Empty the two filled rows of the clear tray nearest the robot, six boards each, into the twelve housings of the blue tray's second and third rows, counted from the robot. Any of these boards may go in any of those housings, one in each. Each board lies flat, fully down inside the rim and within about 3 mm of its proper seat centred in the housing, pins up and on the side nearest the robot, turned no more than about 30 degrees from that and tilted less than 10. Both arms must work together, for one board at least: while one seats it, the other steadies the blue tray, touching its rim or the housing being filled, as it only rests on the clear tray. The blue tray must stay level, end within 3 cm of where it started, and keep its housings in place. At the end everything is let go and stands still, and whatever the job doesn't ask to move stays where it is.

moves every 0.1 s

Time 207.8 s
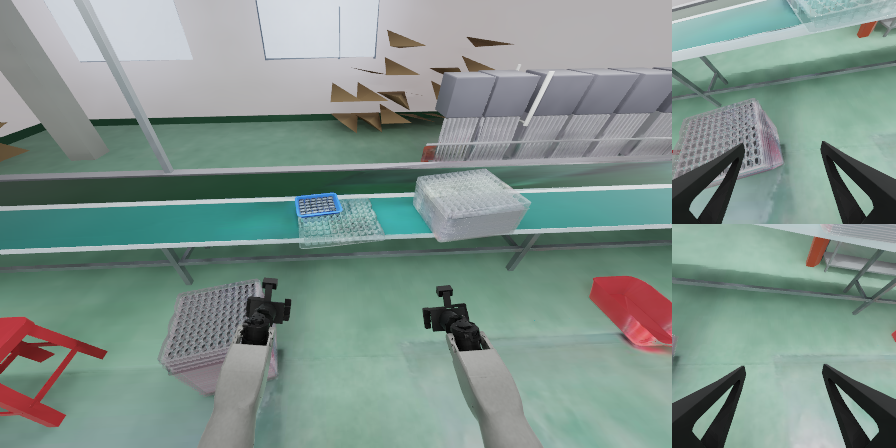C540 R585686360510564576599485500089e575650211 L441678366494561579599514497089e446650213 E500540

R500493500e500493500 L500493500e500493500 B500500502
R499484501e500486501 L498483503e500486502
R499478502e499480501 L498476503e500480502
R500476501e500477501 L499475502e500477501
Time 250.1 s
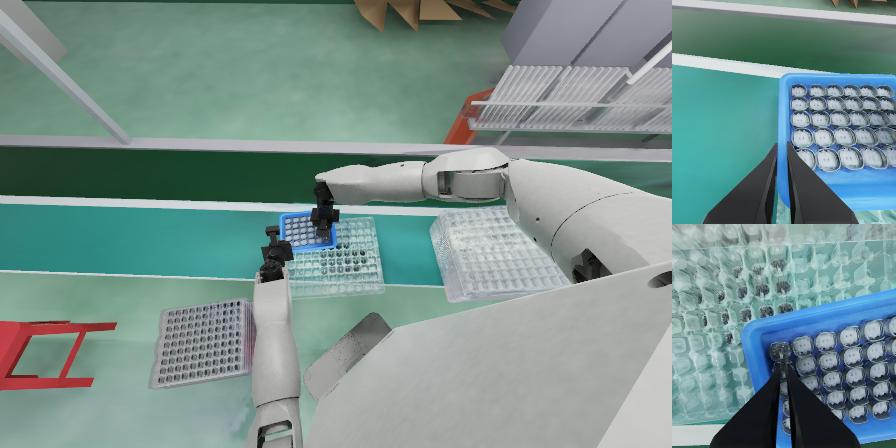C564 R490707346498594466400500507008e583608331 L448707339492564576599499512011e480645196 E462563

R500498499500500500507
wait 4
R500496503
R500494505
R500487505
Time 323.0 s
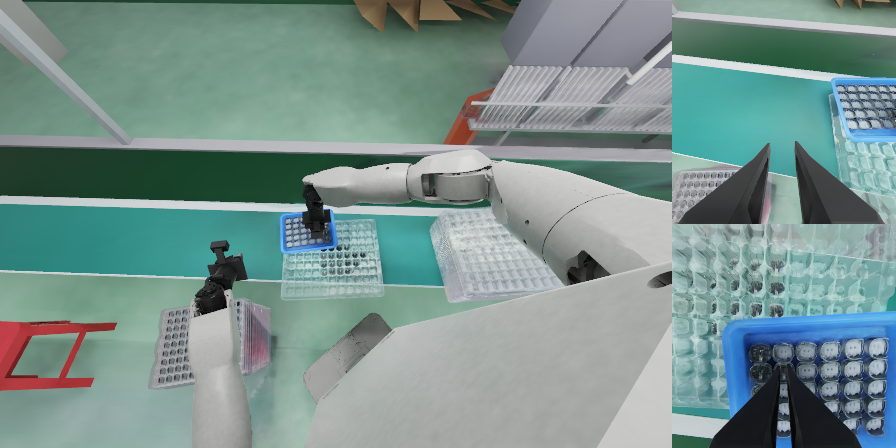C564 R483707344504594466400501491008e574609331 L417687317491565575599500512029e463642176 E462563

hold
hold
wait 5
R500499500500500500514
R500499500500500500506
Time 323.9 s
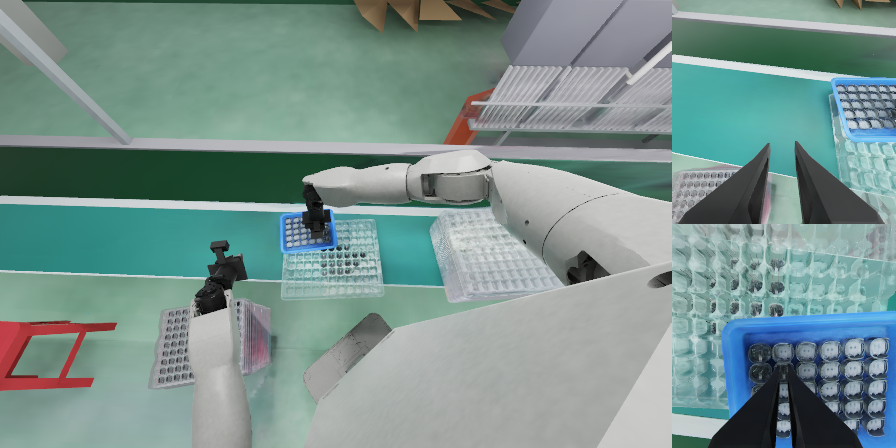C564 R483707344504594466400501491012e574609331 L417687317491565575599500512029e463642176 E462563

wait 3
R500498500
hold
R499496502
R499494504
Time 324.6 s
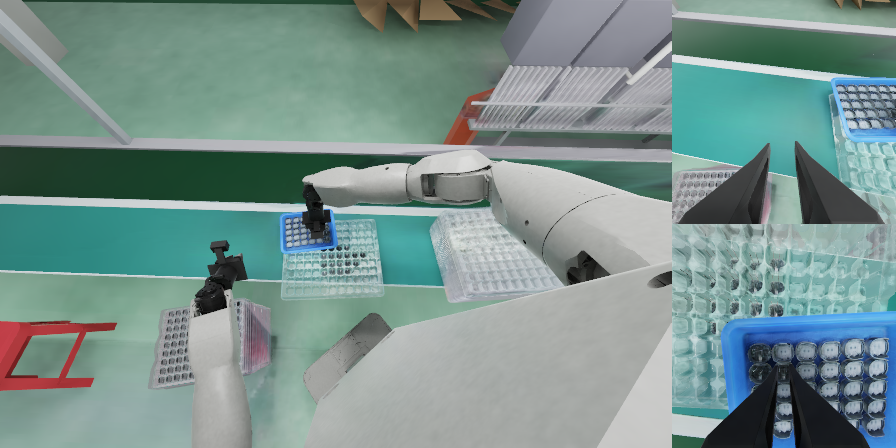C564 R483707344504594466400500490013e574609331 L417687317491565575599500512029e463642176 E462563

R499488505
R500483504
R512483495500503501500
R524485488500504501500
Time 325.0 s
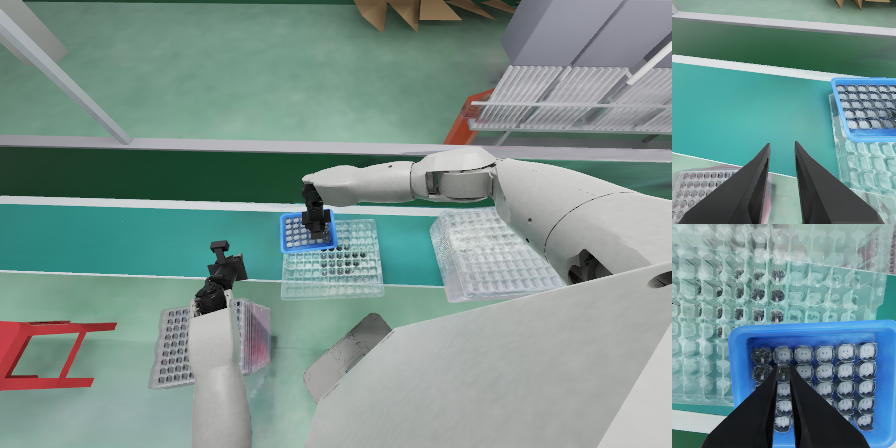C564 R484703342503594466400499490013e578607332 L417687317491565575599500512029e463642176 E462563

R530490489500504500500
R534498487500504499500
R535501483500504499500
R533499482500503499500
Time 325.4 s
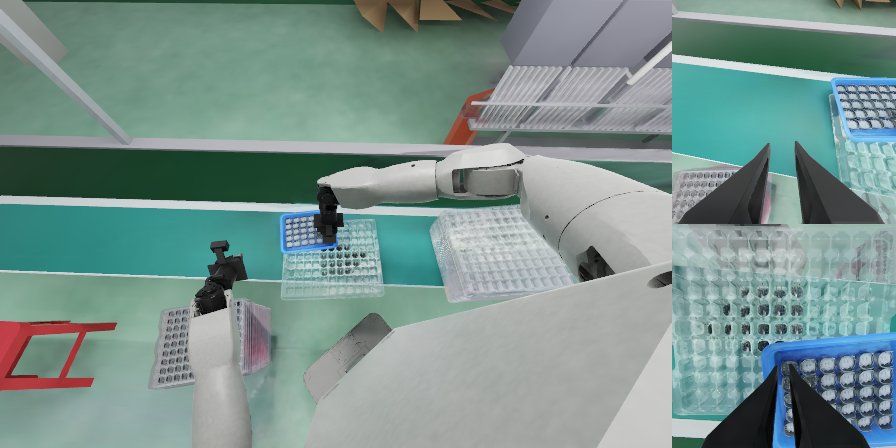C564 R496701336501594466400499496013e591605332 L417687317491565575599500512029e463642176 E462563

R534499483500503499500
R534499483500504499500
R533499483500504499500
R534501483500503499500
